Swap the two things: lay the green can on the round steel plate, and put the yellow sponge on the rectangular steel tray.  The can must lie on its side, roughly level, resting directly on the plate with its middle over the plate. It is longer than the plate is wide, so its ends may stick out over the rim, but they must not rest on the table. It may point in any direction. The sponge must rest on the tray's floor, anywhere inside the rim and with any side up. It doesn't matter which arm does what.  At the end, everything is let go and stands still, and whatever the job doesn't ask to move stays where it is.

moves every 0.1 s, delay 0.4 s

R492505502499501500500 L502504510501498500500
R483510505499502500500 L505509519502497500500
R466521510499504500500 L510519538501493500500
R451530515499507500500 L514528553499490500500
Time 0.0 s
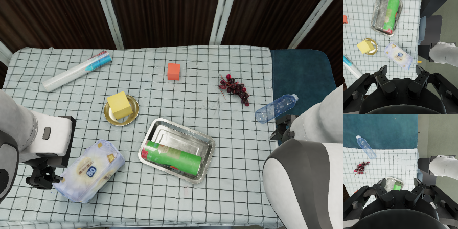C567 R562637279500600501496501400085e559554160 L435640279500600499498499400085e434554161

R437541519499508500500 L519536569498487500500
R430548521499509500500 L522542580496486500500
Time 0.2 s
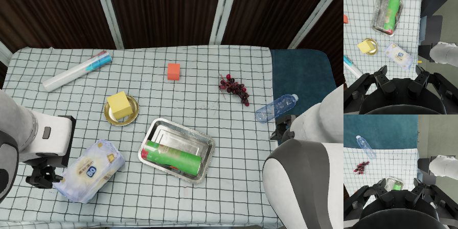C567 R562637279500600501496501400085e559554160 L435640279500600499498499400085e434554161

R427551522499510500500 L523545587496485500500
R426552522499511501500 L522547590495485499500
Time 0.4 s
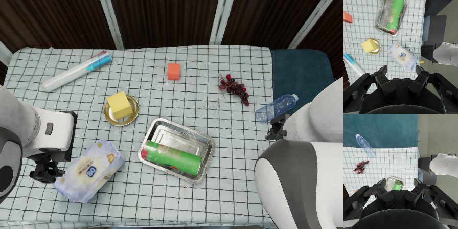C567 R557639280500600501494501400085e558553162 L436641284500600503501503400085e434552165

R426551522498511501500 L522547592496484499500
R426550524498511502500 L521547592496484499500
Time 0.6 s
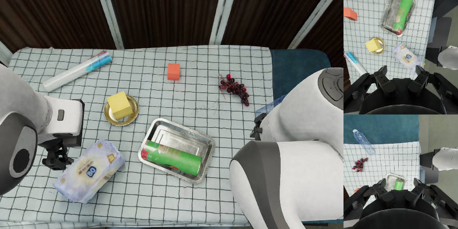C567 R548644283501600501491501400085e558551166 L438645293500600504507504400085e435549175

R426550525498511502500 L521548591497484499500
R426552526498511502500 L520550589497485500500
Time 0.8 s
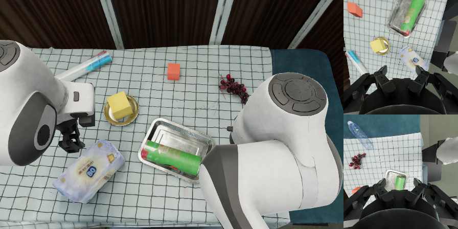C567 R538650285501600502487502401085e557549172 L441650304499600504514504401085e436546190

R438554523498510502500 L516552576498486501500
R450555520498509501500 L513554564498488501500
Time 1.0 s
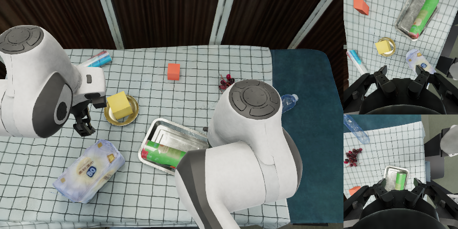C567 R528657287502600502482502402085e555547180 L443656316500600503521503402085e436546205

R469549515498508501500 L509549543499490501500
R482543510498506501500 L506543527499492501500
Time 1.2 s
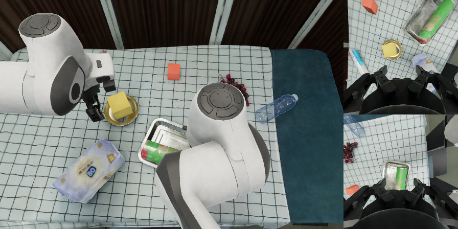C567 R517664290501600502478502403085e553546190 L446662328501600502528501404085e436549219

R491529507499504501500 L503528515499495502500
R495516505 L502515509500497502500
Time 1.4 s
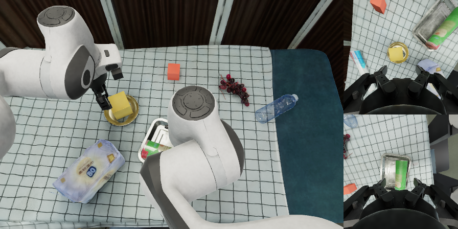C567 R508671292501600502473502404085e551546200 L448669338501600501535501406085e437553231

R497507505 L501506507
R499502505 L501502505
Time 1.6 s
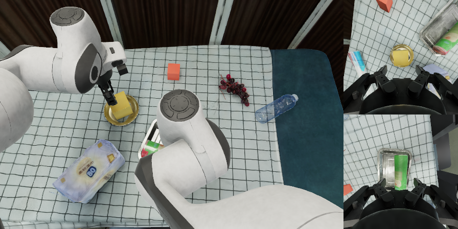C567 R504678294500600500470501405085e550547208 L449676344502600501539500408085e437557239

R499502504 L500503504
R500502503 L500504503
